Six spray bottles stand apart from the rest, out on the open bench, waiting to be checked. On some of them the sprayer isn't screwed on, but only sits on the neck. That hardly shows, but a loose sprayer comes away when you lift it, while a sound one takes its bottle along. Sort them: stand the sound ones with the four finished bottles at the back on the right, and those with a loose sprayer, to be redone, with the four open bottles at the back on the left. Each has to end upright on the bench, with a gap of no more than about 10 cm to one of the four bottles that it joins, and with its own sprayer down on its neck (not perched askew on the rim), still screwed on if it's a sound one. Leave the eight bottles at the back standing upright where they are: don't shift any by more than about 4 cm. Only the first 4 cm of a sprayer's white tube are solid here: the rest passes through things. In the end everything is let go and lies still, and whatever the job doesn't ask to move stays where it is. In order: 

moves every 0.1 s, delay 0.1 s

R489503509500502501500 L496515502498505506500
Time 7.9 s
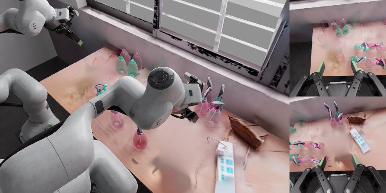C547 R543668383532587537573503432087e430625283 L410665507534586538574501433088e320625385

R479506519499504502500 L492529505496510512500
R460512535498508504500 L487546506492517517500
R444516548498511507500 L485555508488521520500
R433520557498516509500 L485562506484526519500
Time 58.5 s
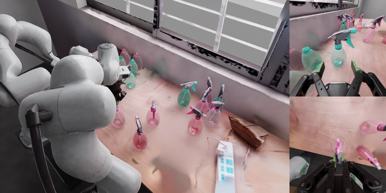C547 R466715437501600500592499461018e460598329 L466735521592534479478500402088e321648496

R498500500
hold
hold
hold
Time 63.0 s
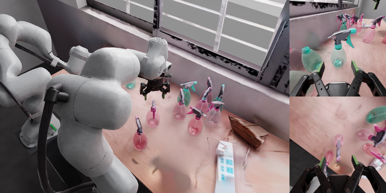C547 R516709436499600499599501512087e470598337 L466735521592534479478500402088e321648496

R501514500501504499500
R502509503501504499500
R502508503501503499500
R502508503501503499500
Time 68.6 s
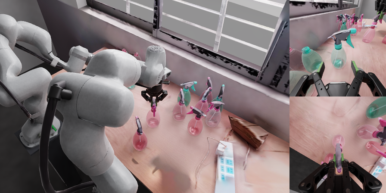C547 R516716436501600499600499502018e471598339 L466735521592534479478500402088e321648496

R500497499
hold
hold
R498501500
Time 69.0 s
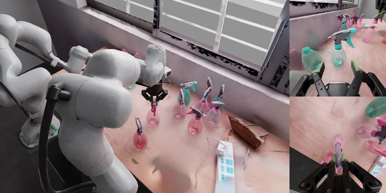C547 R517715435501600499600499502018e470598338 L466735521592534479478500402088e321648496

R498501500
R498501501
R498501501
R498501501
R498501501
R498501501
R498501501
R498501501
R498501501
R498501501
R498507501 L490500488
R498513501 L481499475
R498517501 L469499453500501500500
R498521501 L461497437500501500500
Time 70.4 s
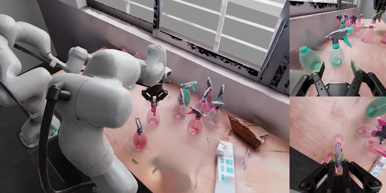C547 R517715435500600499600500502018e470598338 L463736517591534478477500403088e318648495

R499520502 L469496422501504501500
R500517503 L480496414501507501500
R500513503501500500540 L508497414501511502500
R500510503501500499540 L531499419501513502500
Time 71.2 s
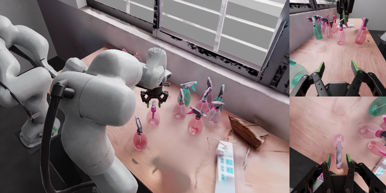C547 R516719435499600499600501502063e472598339 L465735471583536457454501411088e320649496

R492453488501497499518 L589495451498510499500e593543547
R482438473501495499505 L589496455497508499500
R467450447502491499500 L581501461496504500500
R455469427502488498500 L573506467496500500500
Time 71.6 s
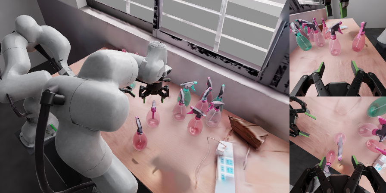C547 R514708432497600498600503505087e466598332 L488734453575536445441503420088e346656508

R452498416502488497500 L557511476496497500500
R453519413502490496500 L545512482495496500500
R468535434502494496500 L530509491495496500500
R482543456502497496500 L519506498496496499500
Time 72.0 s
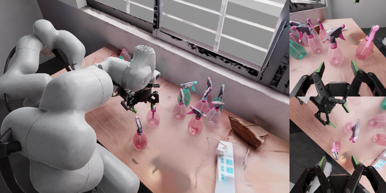C547 R500704412497600498598503517087e451602312 L503736444574537443439502421088e364664512

R496533478502499497500 L511504502497496499500e503525503
R502522492 L508503502498497500500
R504511500 L507503501498497500500
R503505503 L506503501e501517502
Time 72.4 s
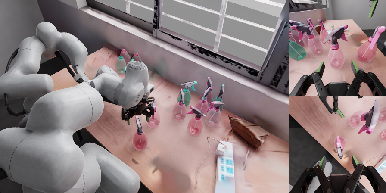C547 R496712403499600499598501520087e446606303 L506737444575535444440501420088e366667512

R503504503 L506503500
R503504503 L506503500498497500500
R503504503 L506502499498497500500
R503504503 L506502499497497500500
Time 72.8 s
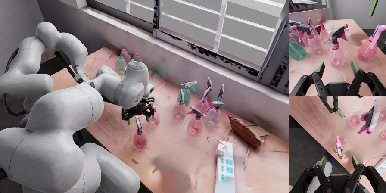C547 R496713403499600499598501519087e446606303 L506737445575535444439502421088e366667512

R503504503 L505502499497497501500
R503504503 L505502499497497501500
R503504502 L505501499497497501500
R502505501 L505501499497497501500
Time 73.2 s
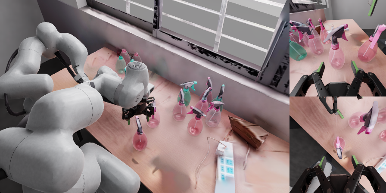C547 R497713403500600500598500519087e446606303 L506737445575535444439502421088e366668512

R501504500 L505501499497497501500
R501503500 L505501499497497501500
R501503500 L505501499497497501500
R501502500 L505501498498498500500
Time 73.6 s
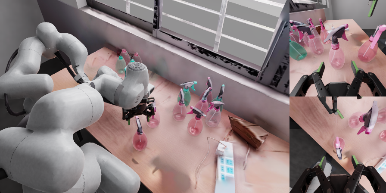C547 R497713403500600500598500519087e446606303 L506737445575535444440501420088e366668512

R501502500 L504501498
R501502500 L503501498
R501502500 L502501499
R501502500 L502501500
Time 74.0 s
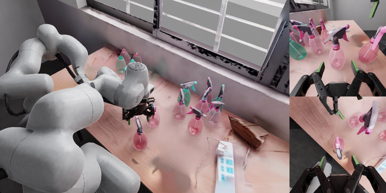C547 R497713403500600500598500519087e446605303 L507737444576534445441500419088e366671513

R501502500 L502502500
R501502500 L501501500
L501501500
hold
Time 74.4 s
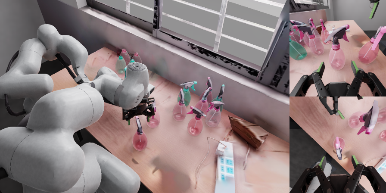C547 R497713403500600500598500519087e446605303 L507737444576534445441500419088e366671513

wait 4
L507504497
L514506495
L523510488
L531514482
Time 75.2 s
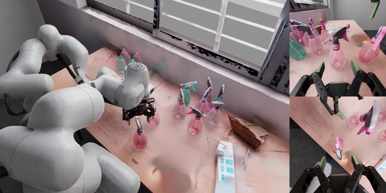C547 R497714403500600500598500519087e446605304 L508738444576535445441501419088e368672513

R500509500500495500500 L533515479
R500518499500491500500 L533515479
R500523498500491500500 L527512484
R498524498500493500500 L521509490
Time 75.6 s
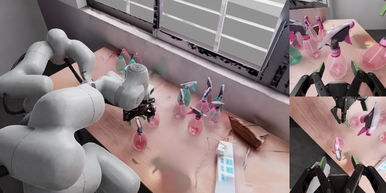C547 R498716403500600500597499524087e447605304 L517742437575535444440501420088e378678511

R497517499499495501460 L512505497499499500460
R496510500499497501460 L506502502499499499460
R495504501500498501460 L502500504500499499460
R496501501500499500460 L500500503500500499460
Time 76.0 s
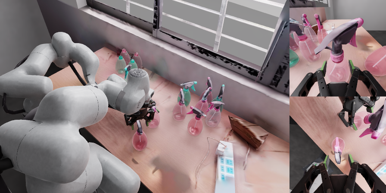C547 R498721403500600500596500528060e448604307 L521743435576535445441499419073e383682510

R496500501500499500460 L500500503500500499460
R496500501500499500460 L500500503500500499460
R496500501500499500468 L500500503500500499460
R496500501500499500481 L500500503
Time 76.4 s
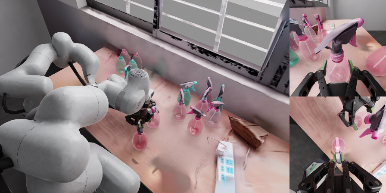C547 R498721403500600500596500528018e449603307 L521743435576535445441499419072e383682510

R496500501500499500481 L500500503
R496500501500499500481 L500500503
R497500501 L500500503
R499501500 L500500503
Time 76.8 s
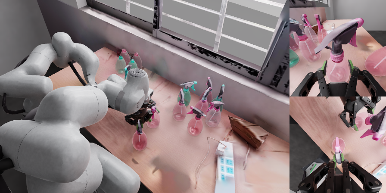C547 R497721403500600500596500529018e449603307 L521743435576535445441499419072e383682510

R500501499 L500500503
L500500502
R500494499 L499494501
R500488499 L499488499
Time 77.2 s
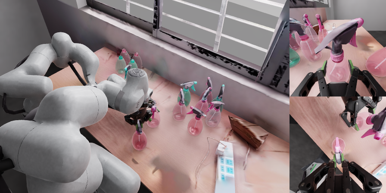C547 R497721403500600500596500529018e449603307 L521743436576534445442499419072e382682510

R500482499 L499479498
R500477498 L499470497
R501479497 L497474495
R502482497 L494482494
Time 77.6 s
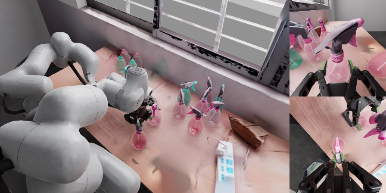C547 R497719404500600500596500529018e449604306 L522739437577532446442501418072e382682510

R502487496 L491490493501501504490
R502490495 L490494493501501504490
R502491495 L490494493501501504490
R502491495 L490495493501501504490
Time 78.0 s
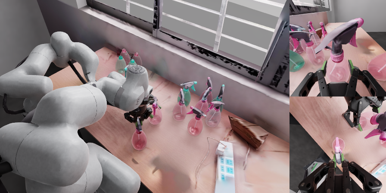C547 R497717404500600500596500529018e448604305 L523737437578531446442502418072e382682510

R502491495 L490495494501501504490
R502492496 L490495494501501504490
R502493497 L491495494501501504490
R501496498 L491495494501501504490
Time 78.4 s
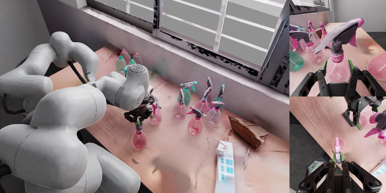C547 R497715404499600500596501529018e448605304 L523737437578531446442502418072e382682510

R501499498 L491495494501501504490
R501500498 L491495494501501504490
R502501498 L491495494501501504490
R502501498 L491495496501501504490
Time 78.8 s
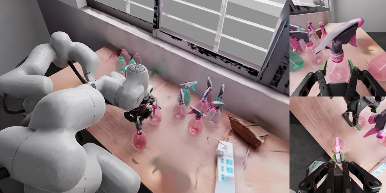C547 R497715403499600501596500529018e447605303 L523737436578531445442501419072e382681510

R502501498 L493496498502501504490
R502501499 L495498501502501503490
R502501499 L497499502
L498500502
